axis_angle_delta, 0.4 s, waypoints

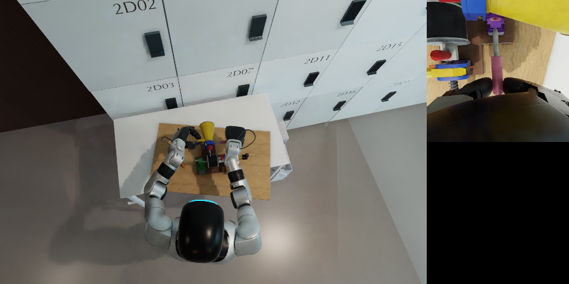R 414 -71 106, -1 20 -98, 99 17 2, 11, tips -26 77 133, -25 94 125, -55 42 57. L 393 59 134, 9 -86 -50, 97 20 -17, 12, tips 24 72 126, 29 93 125, 56 43 50. Camera -14 -21 1181, 36 2 -93, 8 -100 1

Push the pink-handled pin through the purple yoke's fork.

right position: -0.1 0.5 0.0; rotation: -0.75 -0.32 -0.57 0.7; gripper: 0.0; thumb: 0.0 0.0 0.0; index: 0.0 0.0 0.0; middle: 0.0 0.0 0.0
left position: 0.0 0.0 0.0; rotation: -0.07 0.97 0.24 0.4; gripper: 0.0; thumb: 0.0 0.0 0.0
